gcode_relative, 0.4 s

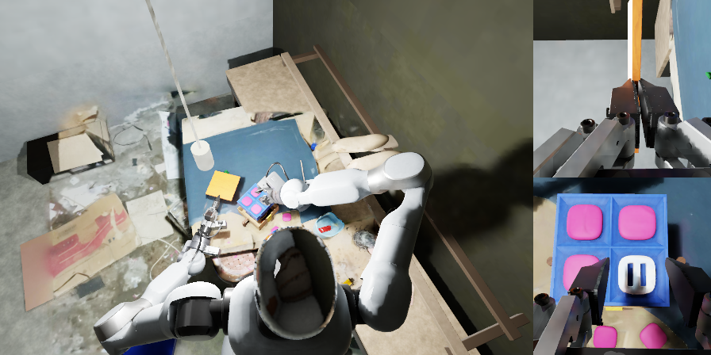R 484 54 194, 41 36 -84, 72 -69 6, 45. L 498 251 158, 95 -32 5, 4 -2 -100, 6. Camera -86 40 1342, 50 0 -87, -3 -100 -2

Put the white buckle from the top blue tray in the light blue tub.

T1 G91 G1 X0.6 Y-5.7 Z-36.3 A0.0 B0.0 C0.0 S43.6
T2 G91 G1 X0.0 Y0.0 Z0.0 A0.0 B0.0 C0.0 S0.0
